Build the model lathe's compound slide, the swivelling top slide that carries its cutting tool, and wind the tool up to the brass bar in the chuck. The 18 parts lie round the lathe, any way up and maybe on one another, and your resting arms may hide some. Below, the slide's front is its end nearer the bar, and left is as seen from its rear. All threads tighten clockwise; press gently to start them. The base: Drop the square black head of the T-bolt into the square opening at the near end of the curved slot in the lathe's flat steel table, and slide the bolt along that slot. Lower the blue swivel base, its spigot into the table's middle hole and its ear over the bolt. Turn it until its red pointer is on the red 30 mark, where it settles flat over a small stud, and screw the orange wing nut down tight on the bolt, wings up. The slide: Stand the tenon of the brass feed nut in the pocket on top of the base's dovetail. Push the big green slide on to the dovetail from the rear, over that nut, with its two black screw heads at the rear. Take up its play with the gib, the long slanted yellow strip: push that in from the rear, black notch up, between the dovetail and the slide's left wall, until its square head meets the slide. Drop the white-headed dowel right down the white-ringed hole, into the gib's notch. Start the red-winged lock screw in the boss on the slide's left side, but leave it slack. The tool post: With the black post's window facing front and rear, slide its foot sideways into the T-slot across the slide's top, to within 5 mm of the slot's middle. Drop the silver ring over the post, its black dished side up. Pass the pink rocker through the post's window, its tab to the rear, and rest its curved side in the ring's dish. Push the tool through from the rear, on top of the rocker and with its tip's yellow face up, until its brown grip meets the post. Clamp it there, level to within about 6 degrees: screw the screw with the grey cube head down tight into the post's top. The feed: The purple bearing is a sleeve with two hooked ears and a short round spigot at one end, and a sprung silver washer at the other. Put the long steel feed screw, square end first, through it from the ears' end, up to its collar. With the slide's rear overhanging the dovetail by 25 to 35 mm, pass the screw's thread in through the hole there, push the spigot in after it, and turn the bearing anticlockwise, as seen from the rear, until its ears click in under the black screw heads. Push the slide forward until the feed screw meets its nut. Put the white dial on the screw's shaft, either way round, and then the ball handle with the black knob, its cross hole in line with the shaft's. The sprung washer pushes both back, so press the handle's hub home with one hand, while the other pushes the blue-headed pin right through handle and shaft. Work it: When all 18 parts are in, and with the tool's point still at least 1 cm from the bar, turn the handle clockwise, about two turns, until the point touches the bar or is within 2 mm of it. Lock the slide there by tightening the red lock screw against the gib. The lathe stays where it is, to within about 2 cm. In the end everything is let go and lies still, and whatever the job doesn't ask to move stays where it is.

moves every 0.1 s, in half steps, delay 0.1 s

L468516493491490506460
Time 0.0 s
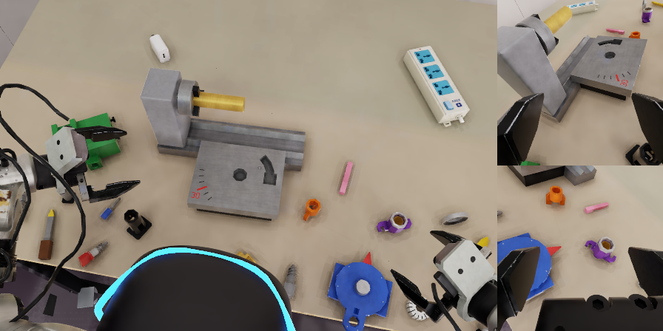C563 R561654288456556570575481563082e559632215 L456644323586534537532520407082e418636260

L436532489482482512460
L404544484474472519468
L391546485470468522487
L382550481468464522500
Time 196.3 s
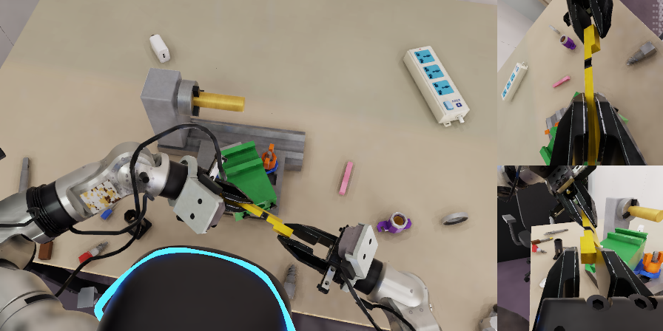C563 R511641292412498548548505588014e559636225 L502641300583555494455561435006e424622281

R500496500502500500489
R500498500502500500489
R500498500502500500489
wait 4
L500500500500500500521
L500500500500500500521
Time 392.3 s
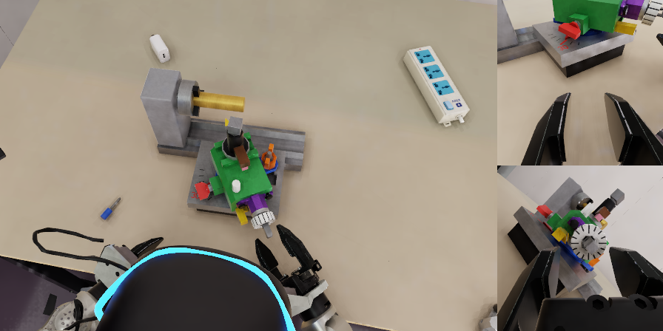C563 R507657295448481584566429525046e541650217 L466665295562533571576500435031e415629229

R573494445474514504500 L353512549458482533500
R601496457454524507500 L350512550459482534500
R622498469440532508500 L369506548468484528500
R627498474437536511500 L387504541475486523500
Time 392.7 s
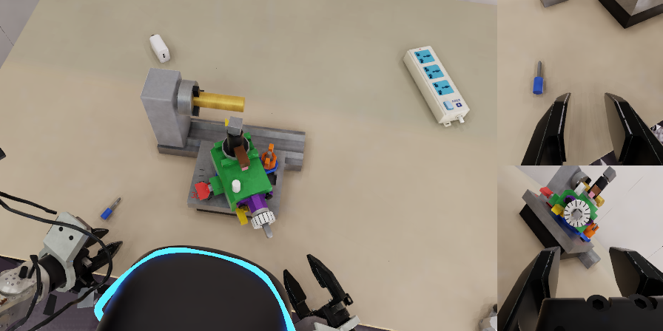C563 R520658285456499590569436534046e546641205 L442670300547563562580499440031e409614236

R630498475434536509500 L429498531487488513500
R631500473434538509500 L462492521496492507500
R633498472434538508500e532398488 L487486515
R634498474436538507500 L491488514
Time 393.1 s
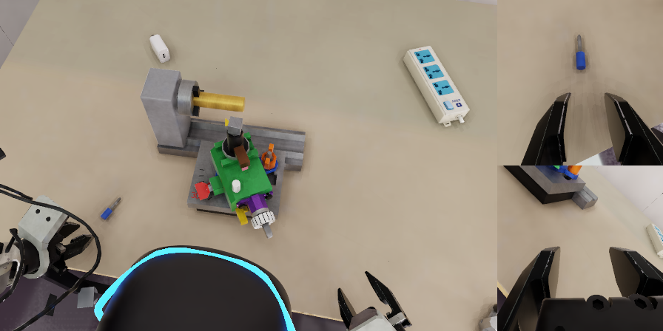C563 R544661277475541588581459542046e555620198 L431671303538573557583499444031e408611240

R636496474436536507500 L493488514
R637496471435536505500 L493488514
R642496468435538503500 L496490511
R642496468435538503500 L498494509
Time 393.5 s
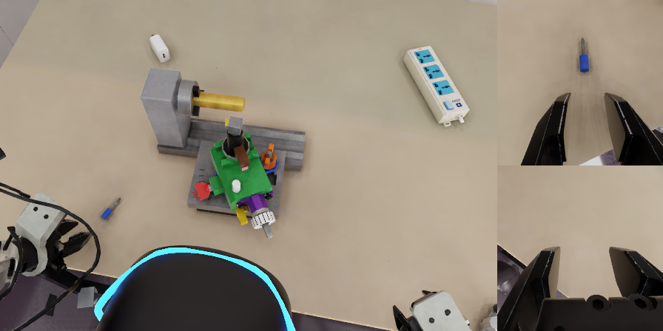C563 R563663272486570570589478539046e559607202 L430671304538572558583500445031e408611240

R644494466433538504500 L497498505
R645496463433540504500
R632494466441538502500
R617496464449536502500
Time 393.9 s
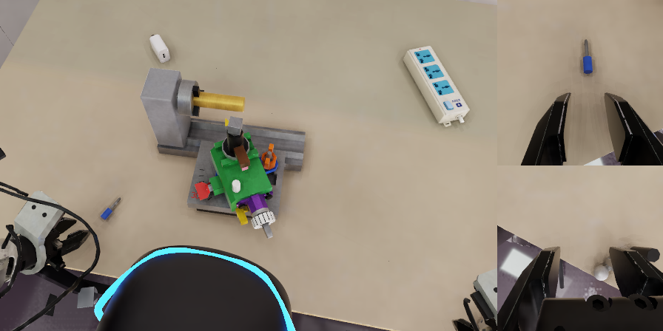C563 R584664266494593536596495529046e563598216 L430670304537572558584500446031e408611240

R579492477475526500500
R549484501499514496500
R525482510509506496500
R517490504503502495500
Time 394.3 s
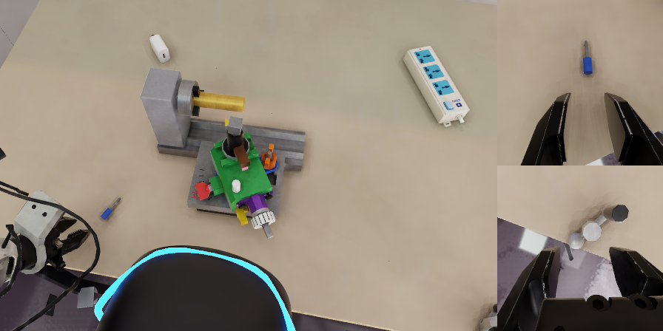C563 R594665261494598519598502517046e563595232 L430670305537572558584500445031e408611240

R515492503502502493500
R515492503502502493500
R512494499
R508498498
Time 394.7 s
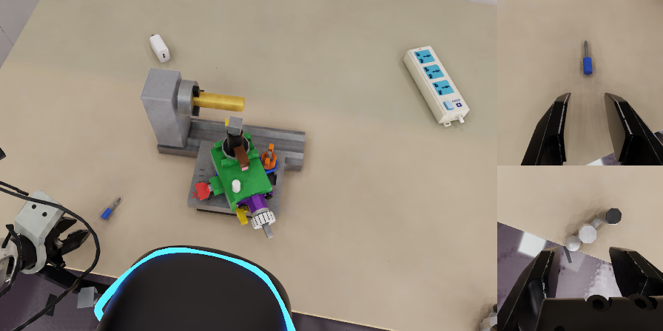C563 R595664262495598521599501516046e563595232 L430670305538572558584500445031e408611240

R506498499
hold
hold
hold
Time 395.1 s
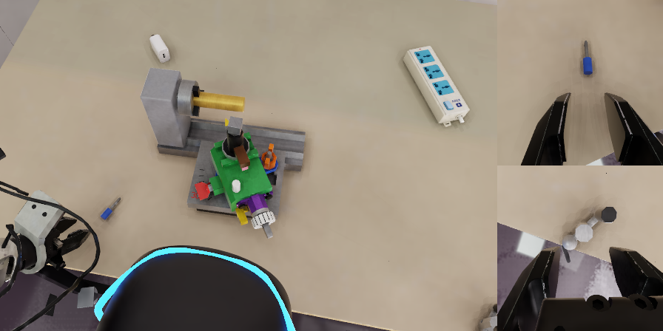C563 R596664262496598521599500516046e563595232 L430670305538572558584500445031e408611240

hold
R500520508498504500500 L514516515505496497500
R499542515499508502500 L526532533509492496500
R498544525502508501500 L526540531507492496500
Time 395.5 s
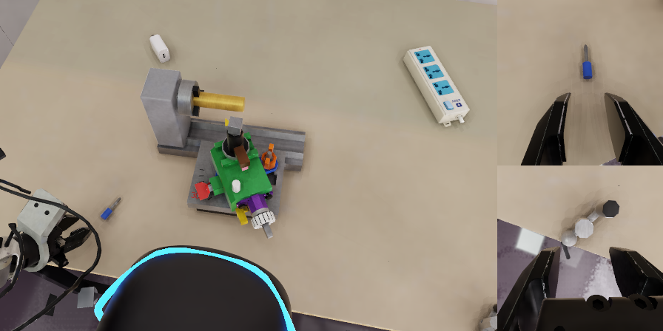C563 R596668260497599515599501515046e563597234 L433671309539568562584501446031e409613242

R500530533511506502500 L515546513
R502520533510502500500 L510544508
R503520530508500498500 L511538512
R504504532510500498500 L505530503
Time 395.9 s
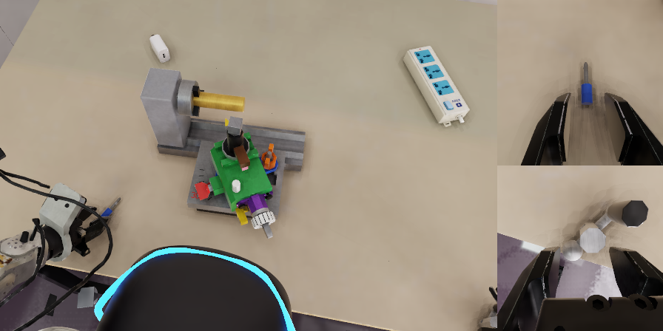C563 R595675261495599516599503512046e564603236 L436676313538566564586500449031e409619245

R504492532510498498500 L499520496
R504486526508498498460 L497510495497500503469
R501492512504500499460 L500504498500502502469
R500496508502500500468 L501502498500502502483
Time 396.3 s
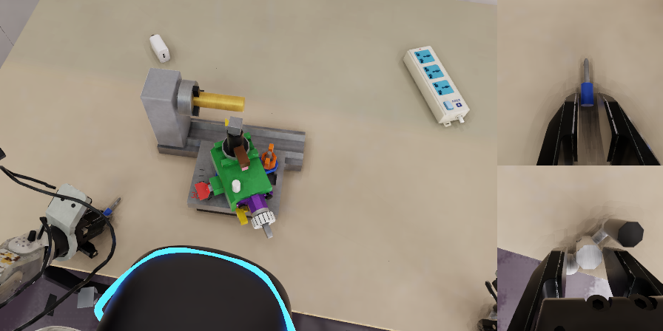C563 R595676265497598520599501513020e564606234 L436678313538568563586500449010e409622247

R501498504502500500481 L502502500500502502491
R500498502502500501481 L501502498500500500491
R500498500500500502481 L501502498500500500491
hold
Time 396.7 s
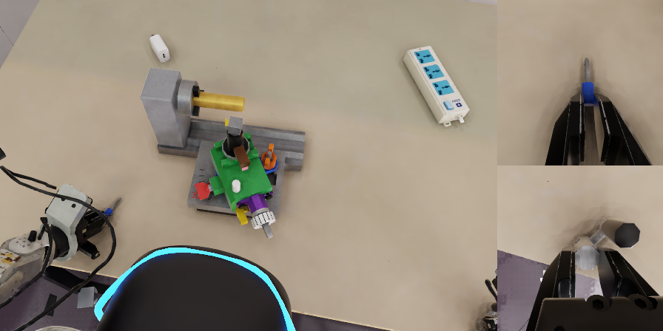C563 R595676265496598520599501512020e564606234 L436678313537568563586500449010e409622247

hold
R501484498 L500484498
R502466500 L500466498
R500456500 L500452502
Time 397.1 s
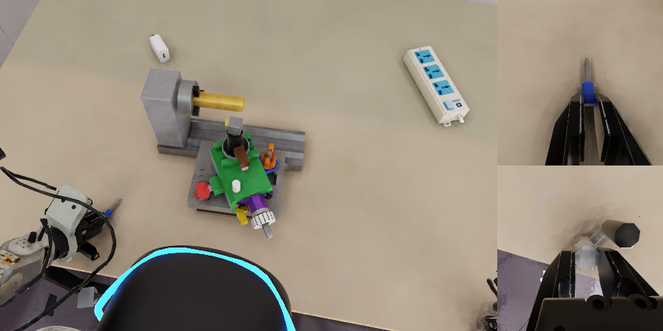C563 R595674266496598521599501512020e564606234 L436678312537569562585501448010e409621246

R499458496 L505446511
R499474494 L505462511
R497490497 L505476511
L502488508
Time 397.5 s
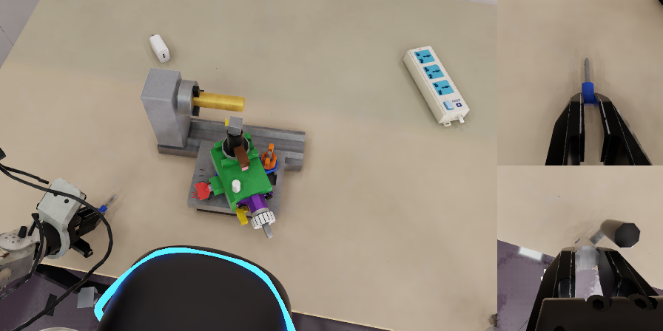C563 R596667266496598521599501512020e564602232 L436672312537569562585501448010e408615246

L501494506
L499494504
L501494504
L501496504
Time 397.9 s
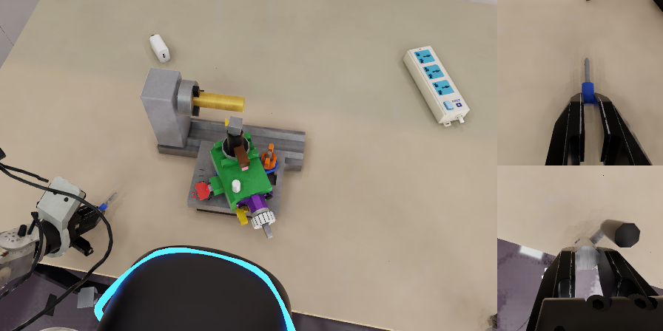C563 R595668265496598520599501512020e564602232 L436671312537569563586501448010e408615246

L501498504
hold
hold
hold
